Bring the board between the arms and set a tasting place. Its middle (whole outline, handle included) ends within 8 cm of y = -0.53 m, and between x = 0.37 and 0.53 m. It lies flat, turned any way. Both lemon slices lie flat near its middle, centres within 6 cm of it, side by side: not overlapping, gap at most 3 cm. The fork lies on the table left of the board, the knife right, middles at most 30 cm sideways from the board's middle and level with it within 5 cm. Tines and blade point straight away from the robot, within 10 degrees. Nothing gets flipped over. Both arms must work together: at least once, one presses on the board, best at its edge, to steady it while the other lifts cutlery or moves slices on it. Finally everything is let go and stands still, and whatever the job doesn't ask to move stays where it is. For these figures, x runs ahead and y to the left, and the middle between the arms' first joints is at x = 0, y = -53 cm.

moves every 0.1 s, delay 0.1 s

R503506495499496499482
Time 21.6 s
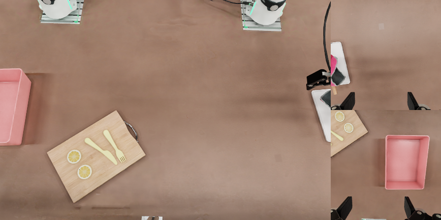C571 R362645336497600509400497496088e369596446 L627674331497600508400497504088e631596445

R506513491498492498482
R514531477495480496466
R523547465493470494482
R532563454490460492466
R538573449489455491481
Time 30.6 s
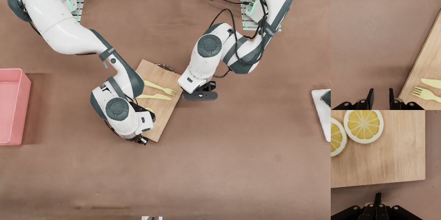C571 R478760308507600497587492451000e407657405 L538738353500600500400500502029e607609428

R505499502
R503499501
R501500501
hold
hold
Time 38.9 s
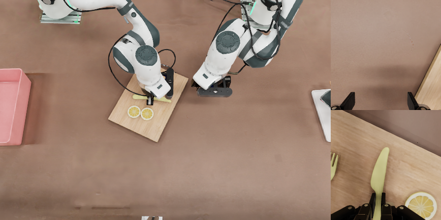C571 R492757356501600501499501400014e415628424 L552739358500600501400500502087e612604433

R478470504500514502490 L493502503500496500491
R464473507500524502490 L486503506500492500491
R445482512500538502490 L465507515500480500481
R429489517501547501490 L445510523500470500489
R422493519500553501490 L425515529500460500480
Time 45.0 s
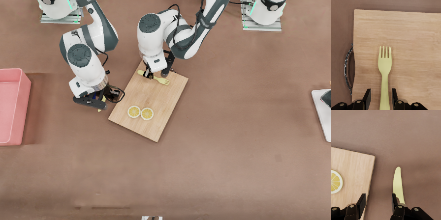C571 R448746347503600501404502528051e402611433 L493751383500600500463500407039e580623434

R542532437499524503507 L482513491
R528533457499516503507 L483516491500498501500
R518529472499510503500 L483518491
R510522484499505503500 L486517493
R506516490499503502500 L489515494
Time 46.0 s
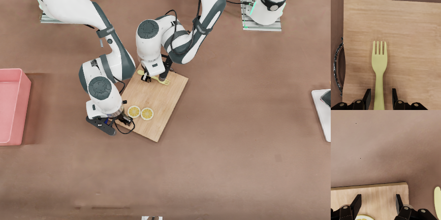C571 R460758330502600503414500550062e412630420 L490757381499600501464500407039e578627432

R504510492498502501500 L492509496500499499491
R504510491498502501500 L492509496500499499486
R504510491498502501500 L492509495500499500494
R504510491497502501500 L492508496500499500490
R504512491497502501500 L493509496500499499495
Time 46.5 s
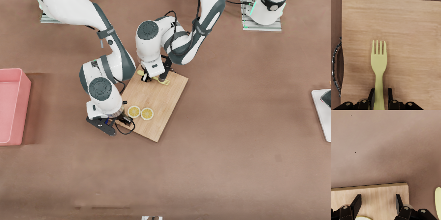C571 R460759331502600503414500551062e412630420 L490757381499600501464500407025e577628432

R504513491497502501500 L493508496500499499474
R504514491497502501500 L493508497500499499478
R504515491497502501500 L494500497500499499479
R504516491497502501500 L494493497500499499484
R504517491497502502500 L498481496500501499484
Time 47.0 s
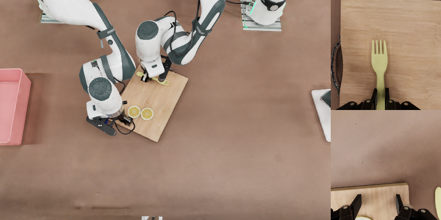C571 R460759331502600503414500551062e412630420 L490757381498600500464500407016e578628432

R504519491497502502500 L502470496500503499484
R504520491497502502500 L521472490500514499490
R504521491497502502500 L538476485500524498490
R504524492497502502500 L562485477500536498490
R504526492497502502500 L580491473500544498490
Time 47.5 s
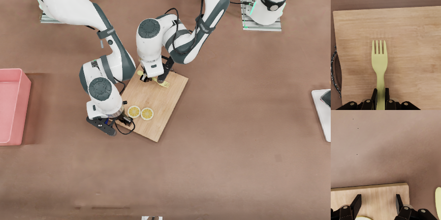C571 R460759331502600503414500551062e412631420 L492751376498600500450499413016e581625431

R504526492497502502500 L590494471500550498490
R504526492497502502500 L592494470499552499490
R504526492497502502500 L590495472498553499490
R504526492497502502500 L587496473497553499490
R504526492497502502500 L574506479497546499490
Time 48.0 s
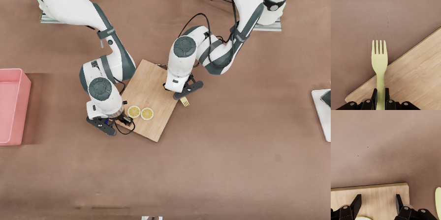C571 R460759331502600503414500551062e412631420 L523751363498600504409500460016e596617425

R504526492497502502500 L562516483497540499490
R504526492497502502500 L540519491497527499490
R504526492497502502500 L523519496497517499490
R504526492497502502500 L508515500497509499490
R504526492497502502500 L501513500498506498490
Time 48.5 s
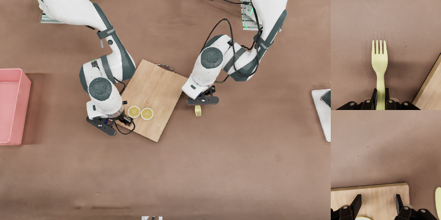C571 R460759331502600503414500551062e412631420 L542756358499600503400499498016e605615422

R504526492497502502500 L500509499498504498490
R504526492497502502500 L500506497498503498490
R504526492497502502500 L500503495497502499490
R504526492497502502500 L500502495497502499490
R504526492497502502500 L500501495498502499490
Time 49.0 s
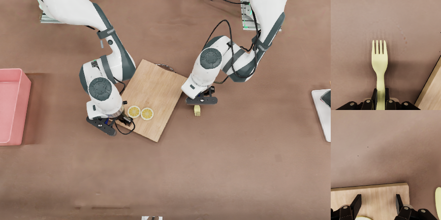C571 R460759331502600503414500551062e412631420 L542759359499600503400499500016e604616421

R504526492497502502500 L501501496498502498490
R504526492497502502500 L501501497
R504526492497502502500 L500501497
R504526492497502502500 L500501498
R504526492497502502500 L499501498
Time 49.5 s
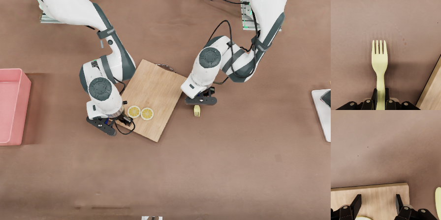C571 R460759331502600503414500551062e412631420 L543759358500600502400500503016e604616421

R504526492497502502500 L499501498
R504526492497502502500 L499500498
R504526492497502502500 L499500498
R504526492497502502500
R504526492497502502500
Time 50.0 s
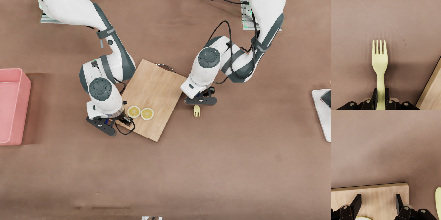C571 R460759331502600503414500551062e412631420 L542759358500600501400500502016e604616421

R504526492497502502500
R504526492497502502500
R504526492497502502500
R504526492497502502500
R504526492497502502500
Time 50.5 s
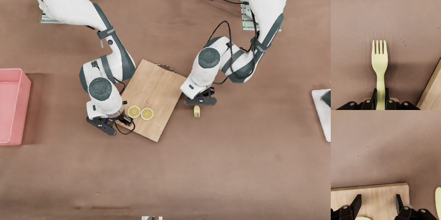C571 R460759331502600503414500551062e412631420 L542759357500600501400500502016e604616421

R504518492497502502500 L500501501499502500520
R504510492497502502500 L500502501499504500520
R504493492497503502500 L500495501499503500520
R505477493497505502500 L500487501499503500512
R510474498498515502500 L500474501500501501500
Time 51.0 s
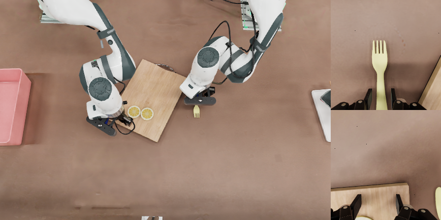C571 R460758330502600502414500551062e413630420 L542759357501600500400501503036e604616421

R514475506498525502500 L500463501500500500500
R521482516499539502509 L494465507500490500505
R527491523499549502509 L488471514501481500505
R524498524499547503514 L476482523502467501511
R519501523499542503505 L467490529503457501506
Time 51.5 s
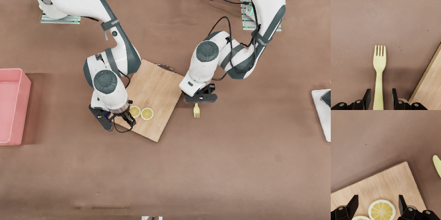C571 R468751333503600501440501580071e415628424 L539751356501600498400501492040e604613424

R510502515499529503506 L463495530503450501511
R502504507499518502500 L461496529502446501506
R497503501499510501500 L462497526502448501511
R495503498498506501500 L464498523502450501507
R495502498498504502500 L472504517503461502510
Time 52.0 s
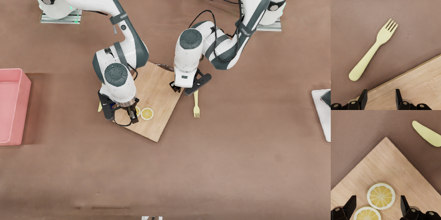C571 R472752338502600502465499594077e419628428 L525750366501600497424499435054e597613429

R497502498498503502500 L480510511503471502505
R498501499498503501500 L490511506503483501500
R499501499498503501500 L496508502503490501500
R499501499498502501500 L497505500502494502500
L498501501502496502500
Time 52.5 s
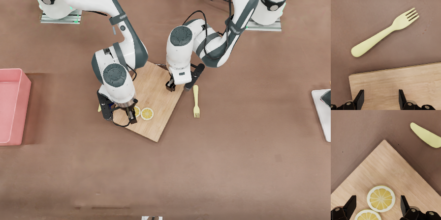C571 R471752338501600502467499594077e419628428 L520752370502600498446500416061e592615431

L497500502502498502500
L497500503502498502500
L498500502
L499500502
hold
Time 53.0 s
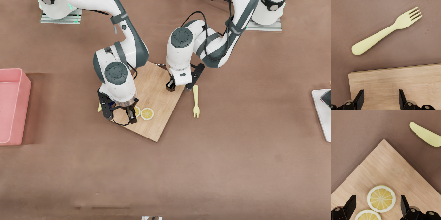C571 R471752338501600500468500595077e420627429 L519752370501600500449500414061e592615431

hold
hold
hold
R503503500 L502504500
R506506501 L502508501
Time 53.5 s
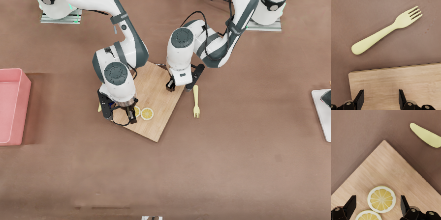C571 R471752338501600500468500595077e420628429 L519752370500600500448500414061e592616431

R511511501 L502511501
R515515502500500501500 L502514502
R515518501 L502515502
R514520499 L502515502
R512517496 L501512501
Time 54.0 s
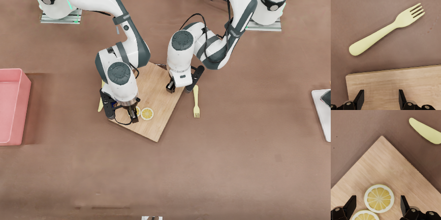C571 R473755339500600500468500595077e421629429 L519756370500600500448500414061e591617430

R510515494 L501510501
R509511494 L501508501
R508509494 L501506500
R508507495500500499495 L500506500
R508507495500500499495 L500505500
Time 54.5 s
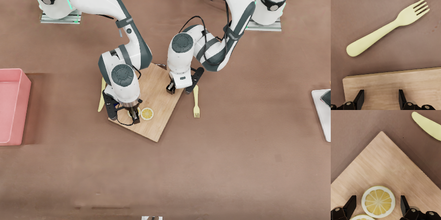C571 R473759339499600500468500595077e422631429 L520759370500600500448500414061e590618429

R508506495500500499490 L500507500
R508507496501500499494 L501508501
R508507496501500499490 L501509501
R507509497501500499495 L501510501
R507510497501500499491 L501511501
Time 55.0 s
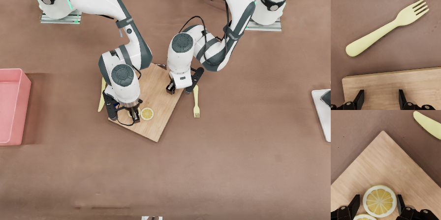C571 R474759339499600499468500595064e423631429 L519759370500600500448500414061e590619429

R506511497501500499495 L501512501
R506511497501500499460 L501514501
R505511497501500500460 L501515501
R505504497501500500460 L501516501
R505497497501500500460 L501517501
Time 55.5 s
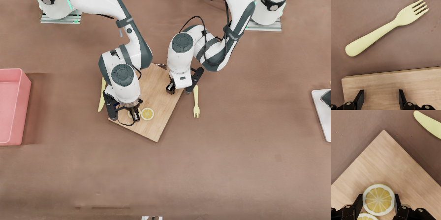C571 R474758339500600499468501595057e423631429 L519759370500600500448500414061e590619429

R510489507 L501518501
R515480517 L501520501
R527481541 L501522501
R536482564 L501525501
R537486577 L501525501
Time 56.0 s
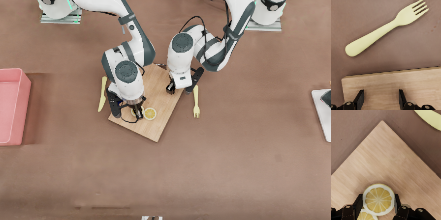C571 R479757343500600499468501595057e424630431 L519759370500600500448500414062e590619429

R534489581 L501525501
R520495561 L501525501
R507500540 L501525501
R496500518 L501524501
R491498505 L501524501
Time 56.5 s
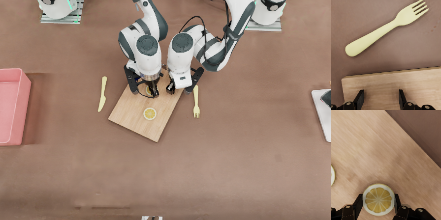C571 R493757366500600500468500595057e427625441 L519759370500600500448500414062e590619429

R491494500 L501525501
R493492500 L501525501
R494492501 L501525501
R495492501 L501524501
R496494502 L501525501
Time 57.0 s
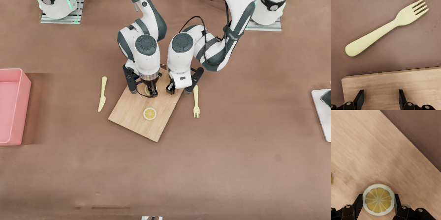C571 R491757366500600500468500595057e427625442 L519759370500600500448500414062e590619429

R498496502 L501525501
R499499502 L501524501
L501525501
R500502500 L501525501
R500502499 L501525501
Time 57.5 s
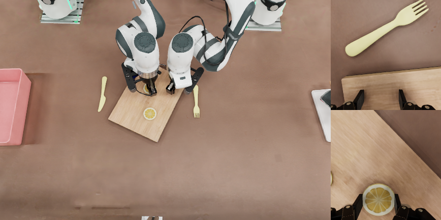C571 R490756367500600500468500595057e425623442 L519759370500600500448500414062e589619429

R501502499 L501524501
R501501498 L501525501
R501501498 L501525501
R501501498 L501525501
R501501498 L501525501
R501501499 L501524501
R501501499 L501525501
R501501499 L501525501
R501501499 L501524501
R501501499 L501525501
R501501499 L501525501
R501501499 L501525501
R501501499 L501525501
R501504499500500500514 L501516501
R501506499500500500511 L501507501
R501499499500500500511 L503486502
R502490499500500500506 L505466502
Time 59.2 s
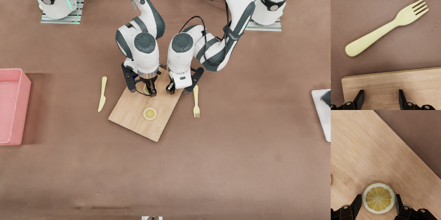C571 R490756367500600500468500595065e425623442 L519759370500600500448500414062e590618429

R502480493 L518448504501500500506
R502471487 L533434507501500499506
R500473471 L557443511501500499513
R497478457 L578458517501500498508
R496486442502500501507 L588477520501500498515
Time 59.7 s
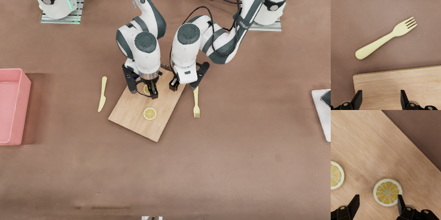C571 R492751362501600498468502595068e425624440 L524744368499600499448499415071e596610434

R497495432502499501507 L588489523501500498508
R500505437502498501508 L569495520501500500513
R504512446502497501500 L550496518500500500506
R508517467502496501500 L529496514500500500506
R511519484502496500500 L515495510
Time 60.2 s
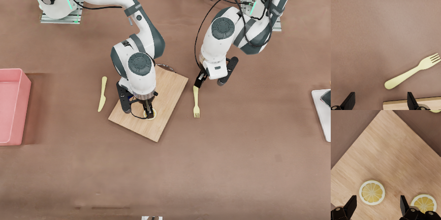C571 R488748342500600498471502596076e424631431 L548741372500600501448501415087e608601441

R511513496502496500500 L508495508
R510506502503496500500 L505496506
R508499503503497499500 L505496506
R506496503503497499500 L505496506
R504496504503497499500 L505496505
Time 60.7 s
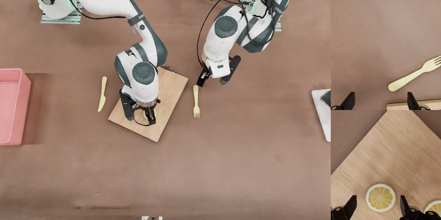C571 R490754337499600497470502595076e426638427 L551741373501600501448501415087e609600443

R504497504503497499500 L504496504
R503497503503498499500 L503497503
R503498502 L501498501
R503500502
R503502501
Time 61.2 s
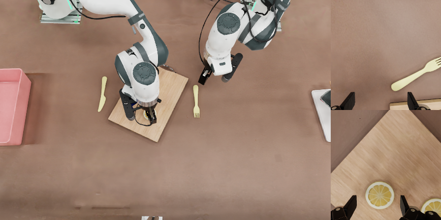C571 R490752337499600499468500595076e426638427 L552739375500600500448501415087e610599444

R502503501 L499502499
R502502501 L499502499
L499502499
L500502498
L500502498
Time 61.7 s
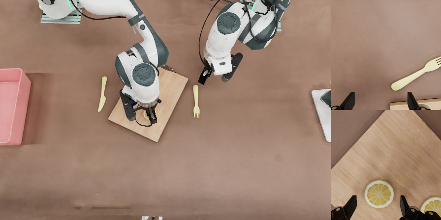C571 R491753338500600501468499595076e426639427 L552739375500600500448500415087e611599445

L500502498
L499502498
L499502499
L499502499
L499502499
L499501498
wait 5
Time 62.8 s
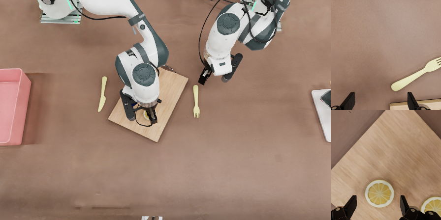C571 R491753338500600500468500595076e426639427 L552740375500600500448501415087e610599444

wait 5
R500503499
R501506498
R503510496
R505514494
R506518494
R506520493
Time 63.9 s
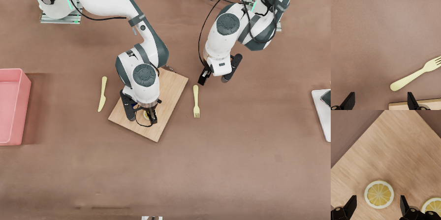C571 R491754338500600501468499595076e427640427 L552740374500600500448500415087e610599444

R506518494
R505516494
R505512494
R505510494
R505508495
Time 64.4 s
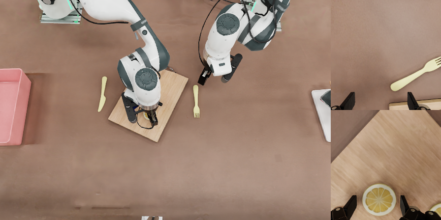C571 R491759337499600501468499595076e428643426 L552740374500600500448501415087e610599444

R505507495
R505507495498500499491
R506507495498500499491
R505507496499500499486
R503510499500500500494
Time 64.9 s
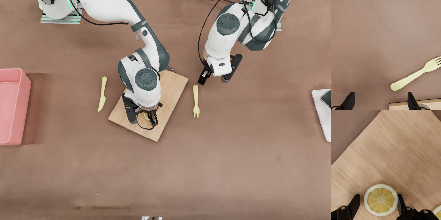C571 R492759336499600500468500595067e428644426 L552740374501600500448501415087e610599444

R503510499500500500490
R502512500500500500495
R502511500500500500460
R501511500500500500460
R501504500500501500460
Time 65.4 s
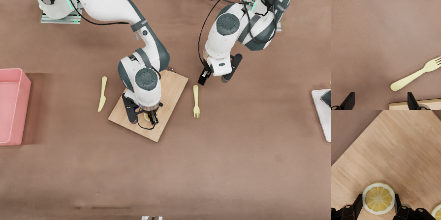C571 R492758336500600500468500595057e428644426 L552740374501600500448501415087e610599444

R501497500500501500460
R498489508
R495481516
R489482531
R482485545
R481495544
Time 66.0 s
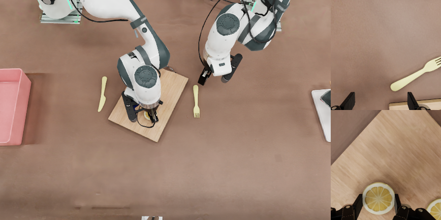C571 R492756338500600500468500595057e427641427 L552740374501600500448501415087e610599444

R481504538
R485505525
R488504514
R491501507
R494498505
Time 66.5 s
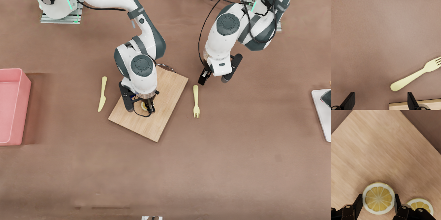C571 R489757348500600501468499595057e426633432 L552740374501600500448501415087e610599444

R495497504
R496496504
R496497505
R497497504
R498498503
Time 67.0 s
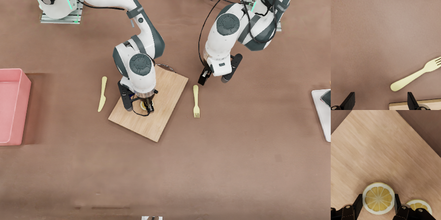C571 R488757348500600500468500595057e426632432 L552740374501600500448501415087e610599444

R498499501
R498501499
R498501497
R498501496
R499501497
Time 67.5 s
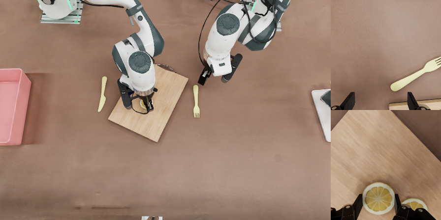C571 R488756350501600500469500595057e425630433 L552740374501600500448501415087e610599444

R500501497
R501501498
R501501498
R501501499
R501501499
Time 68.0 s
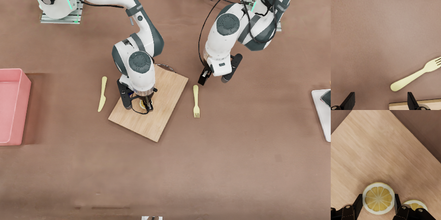C571 R487756349500600500468500595057e425630433 L552740374501600500448501415087e610599444

R501501499
R501501499
R501501498
R501501498
R501501498
R501501498
R501504498500499500514
R501506498500499500511
R501501498500500500511
R502495498500500500506
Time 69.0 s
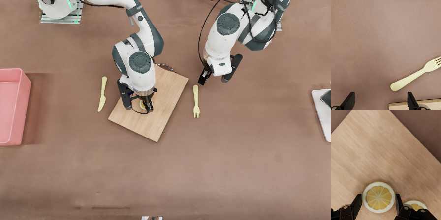C571 R487756349500600500468500595062e425630433 L552740374501600500448501415087e610599444

R495483499
R487472501
R464462505501500500506
R443455512501500500506
R421457521503499500509
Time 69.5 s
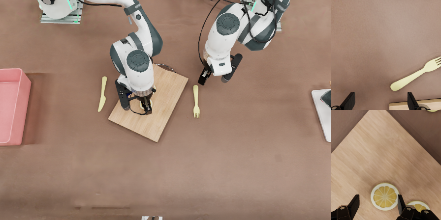C571 R484751346499600497469503595071e423627434 L552740374501600500448501415087e610599444

R408461527504498499500
R403472531503497498507
R402483531503497497500
R409491531502497497508
R415496530502497497500
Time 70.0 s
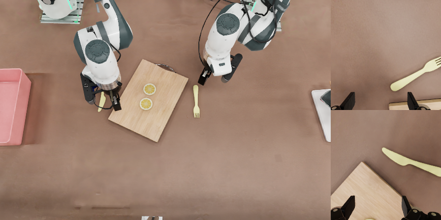C571 R453741348498600498471501596081e409611439 L552740374501600500448501415087e610599444

R436496526502497498507
R454496523501497498500
R476495519501497497500
R490495515501496497500
R496496513501496497500
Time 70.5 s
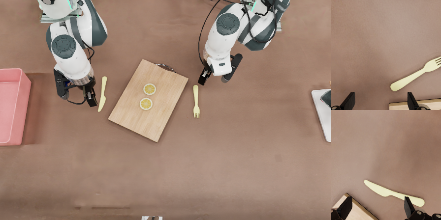C571 R432741352498600500471500596088e399604442 L552740374501600500448501415087e610599444

R498496511500496498500
R498496510500497498500
R498496510500497498500
R499496510501498498500
R500496508
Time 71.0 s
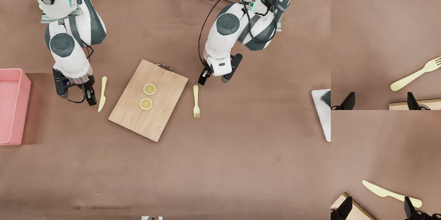C571 R432741353498600499469500595088e398603443 L552740374501600500448501415087e610599444

R500497505
R500499502
hold
R499502498
R500502497
